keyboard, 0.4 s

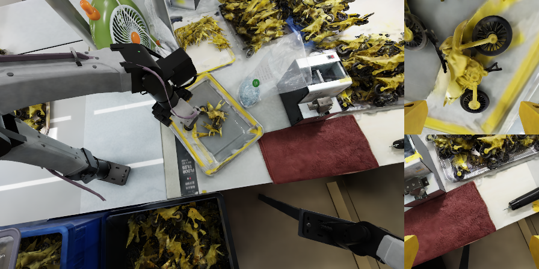R 479 237 93, 12 88 45, 97 -1 -23, 94. L -120 476 219, 6 100 7, -60 9 -79, 77. Camera 540, -7 96 26, 100 7 0

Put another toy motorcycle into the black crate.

L> f1
